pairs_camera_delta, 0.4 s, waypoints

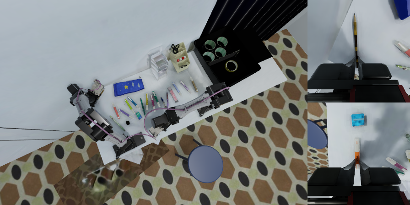R 80 127 1005, -17 37 91, -71 -69 15, 12. L -405 -6 1031, 9 -11 99, 86 51 -2, 7. Camera 1023, 1 -22 -98

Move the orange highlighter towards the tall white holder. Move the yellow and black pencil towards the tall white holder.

R: position x=+6 y=-5 z=-8 rotation rx=+0.3 ry=+1.2 rz=-0.1 grip=-12 | L: position x=+4 y=+3 z=-8 rotation rx=-0.9 ry=+1.0 rz=+0.4 grip=-7
